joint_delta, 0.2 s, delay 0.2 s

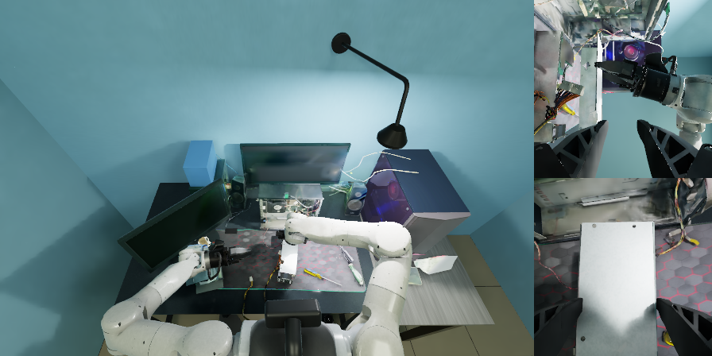R joints -163 62 152 -103 170 3 -64, 440 -61 142, 29 -2 -96, -18 -98 -3, 71. L joints 36 -17 -2 -93 -126 44 -49, 362 131 194, 17 -98 0, -1 0 100, 30. Camera -50 56 1165, 65 -1 -76, -3 -100 -1

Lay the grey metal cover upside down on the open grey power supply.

R491513504512498504482458 L500502500501502501497501
